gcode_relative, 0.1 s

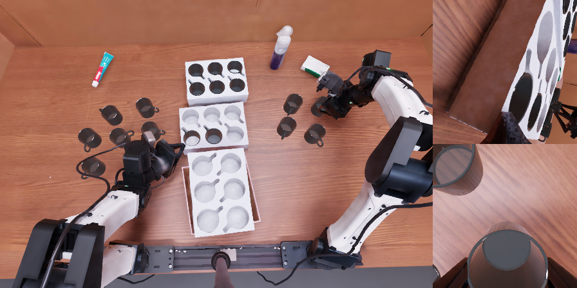R 452 -336 62, 28 24 -93, 76 -65 6, 51. L 314 131 67, 65 -54 -53, 40 -35 85, 0. Camera 64 30 795, 33 -1 -94, -2 -100 0

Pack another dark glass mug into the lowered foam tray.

T1 G91 G1 X-0.3 Y15.7 Z20.0 A0.5 B-7.5 C-2.1 S37.2
